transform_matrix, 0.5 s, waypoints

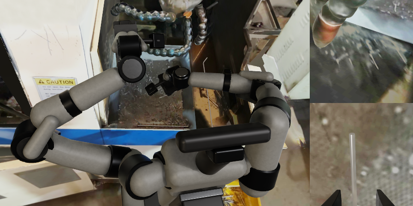R 422 -32 25, 3 -7 -100, 95 32 0, 27. L 394 156 372, 54 1 -84, -84 1 -54, 89. Camera -136 182 965, 47 -13 -87, -14 -99 7
right matrix: -0.317 0.948 0.026 0.422 0.945 0.318 -0.072 -0.032 -0.076 0.001 -0.997 0.025; gripper: 0.027
left matrix: 0.001 -0.839 0.545 0.394 -1.000 0.007 0.012 0.156 -0.013 -0.545 -0.838 0.372; gripper: 0.089

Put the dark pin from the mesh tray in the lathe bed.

right matrix: -0.313 0.949 0.027 0.422 0.947 0.315 -0.072 -0.033 -0.077 0.003 -0.997 0.014; gripper: 0.022
